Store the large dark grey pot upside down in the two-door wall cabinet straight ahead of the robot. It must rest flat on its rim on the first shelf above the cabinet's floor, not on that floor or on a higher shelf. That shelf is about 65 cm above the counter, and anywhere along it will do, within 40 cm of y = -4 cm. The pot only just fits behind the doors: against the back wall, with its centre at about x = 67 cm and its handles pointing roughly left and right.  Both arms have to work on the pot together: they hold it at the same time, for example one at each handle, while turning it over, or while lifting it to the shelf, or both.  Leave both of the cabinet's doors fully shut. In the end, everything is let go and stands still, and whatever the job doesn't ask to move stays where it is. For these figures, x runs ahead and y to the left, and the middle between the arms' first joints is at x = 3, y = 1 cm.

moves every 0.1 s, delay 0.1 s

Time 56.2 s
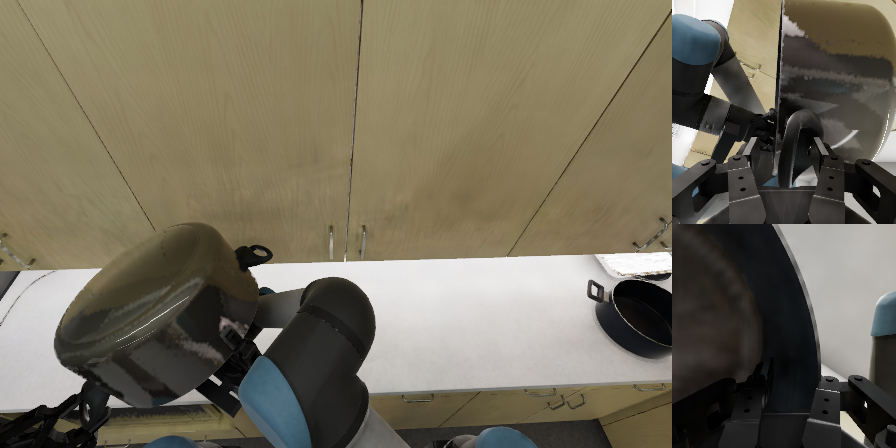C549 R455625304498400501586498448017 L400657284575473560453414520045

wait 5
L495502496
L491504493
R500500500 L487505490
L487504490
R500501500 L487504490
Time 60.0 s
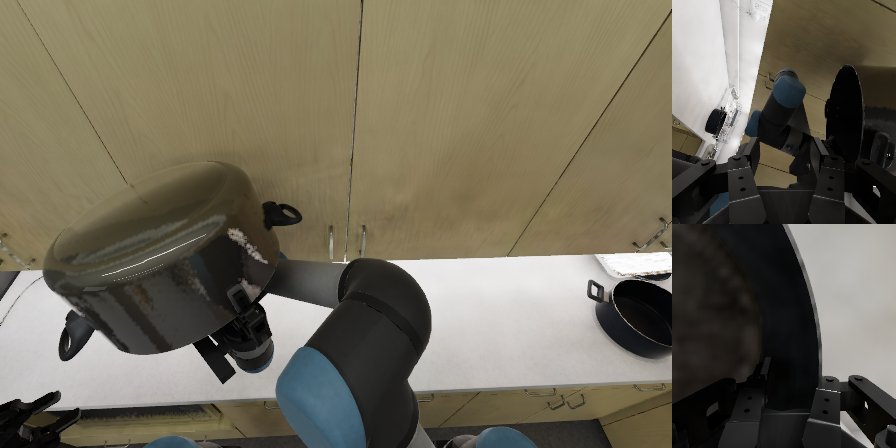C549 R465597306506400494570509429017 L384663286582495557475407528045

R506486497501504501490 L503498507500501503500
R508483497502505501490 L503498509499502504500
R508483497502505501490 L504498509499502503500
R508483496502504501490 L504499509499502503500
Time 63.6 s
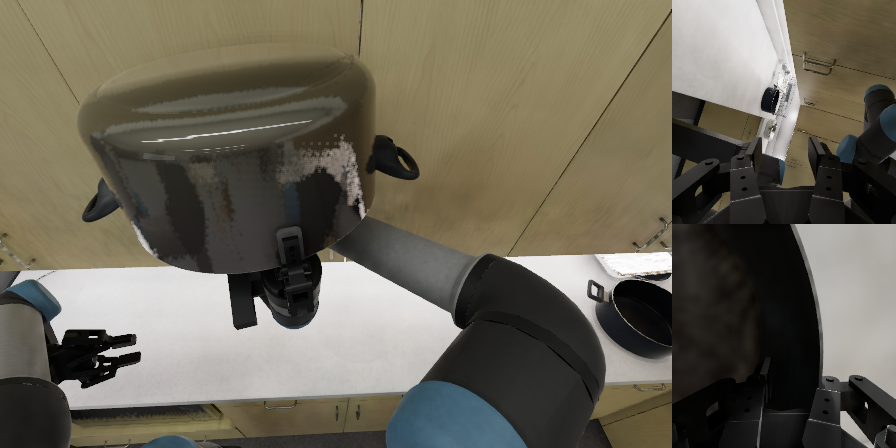C549 R489555297506403477524524406017 L406661310593521530512405530041

R508486495501507500490 L515498506502505503500
R507488495501506499490 L512499505501505502500
R507488495501506500490 L512499504501505503500
R508488495501506500490 L513499504501505503500
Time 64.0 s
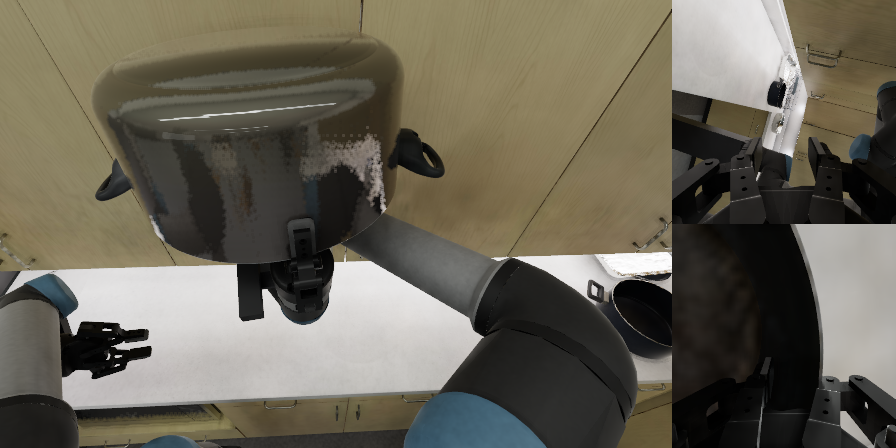C549 R492551295504403475516526405017 L411660312594524524517405527041

R509486494501507500490 L515498504502506504500
R509486493501507499490 L516498504502506503500
R508486493501507499490 L516498504502507503500
R508487494501507500490 L515499504502506503500
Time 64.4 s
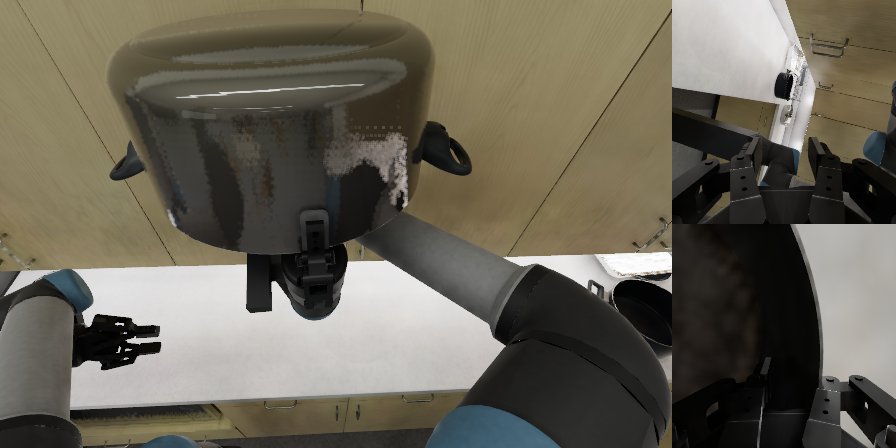C549 R495546293502404473508527404017 L415660314595527518523406524041

R508487494501508500490 L515499503502506504500
R509487493501508500490 L516499502502507504500
R509487493501508499490 L517498501502508504500
R508487493501508499490 L516498501502508504500
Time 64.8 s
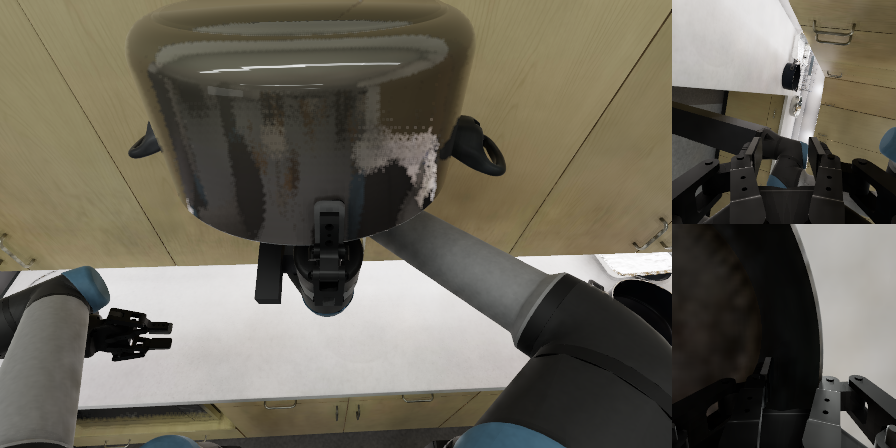C549 R498542291500404472499528404017 L421659315594531511529406520041

R508488493501508499490 L516498501502507504500
R505492495500505499490 L510499500501504503500
R505492495500506499490 L511499499501505503500
R505491494500507499490 L512499499502506504500
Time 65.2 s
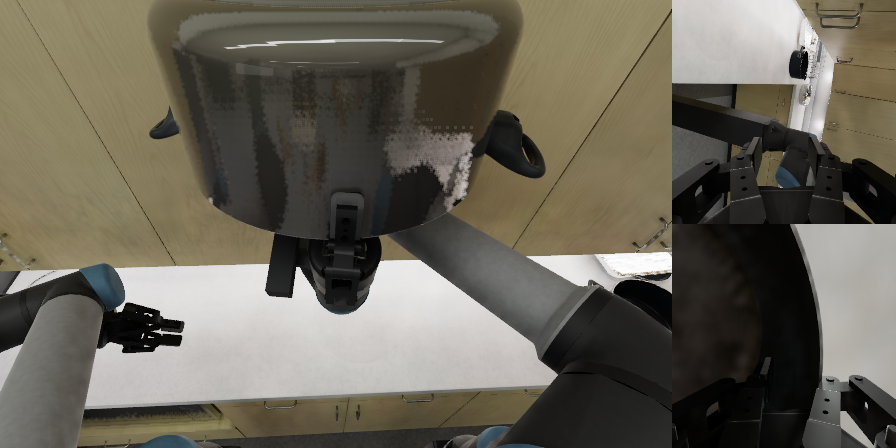C549 R501538289497404471491529405017 L425659316593535504534407515041

R508488492501510500490 L516499499503509505500
R508488492501509500490 L516499499503509505500
R506491495501507499490 L512500499502506504500
R505491494501507499490 L512500499503507504500
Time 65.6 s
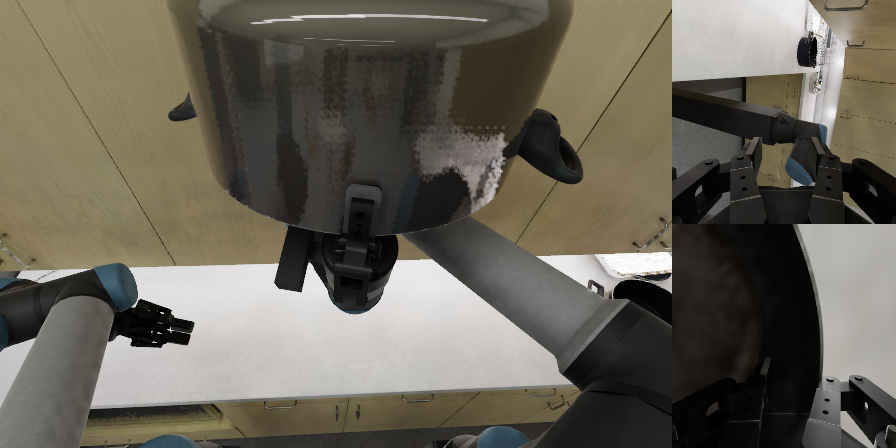C549 R504534287495405470481530407017 L430658316591541496541409509041

R506491493501508499490 L512500498503508505500
R507489491501510499490 L516499497504510507500
R506491493501509499490 L513499498503508506500
R505491493501510499490 L513499498504508507495
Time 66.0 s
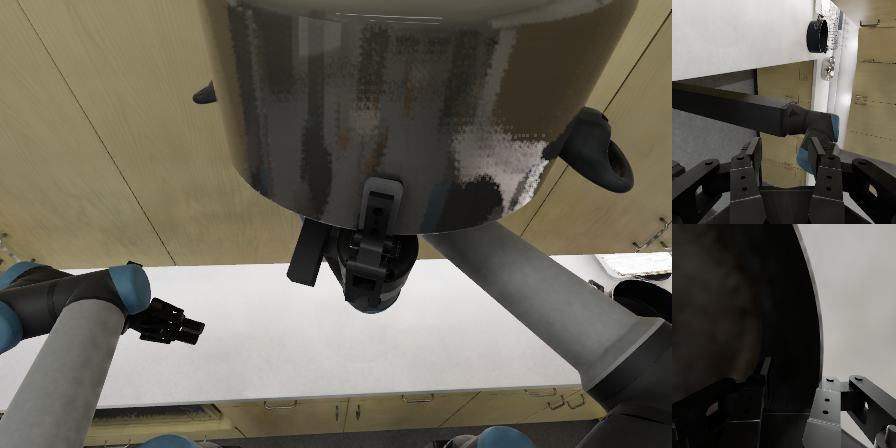C549 R506531285491405469471532410017 L435658316588547489547412501041

R506490492501511499490 L513500498504510507495
R506490492501512498490 L514500497505510509500
R506490491501514498490 L514501498506511510500
R505490491502515498490 L515501498508512512500
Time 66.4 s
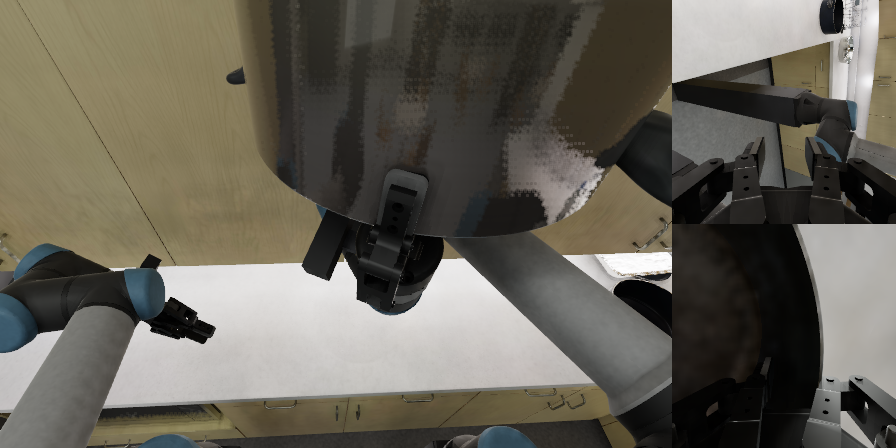C549 R509527282486406469460534415017 L440658315581556481555417491036

R504493493501511499490 L511501499506509509500
R502494495501512498490 L510501500507509509500
R502495495501514498490 L510502501509509511500
R501495495502519497490 L514503504512512514500
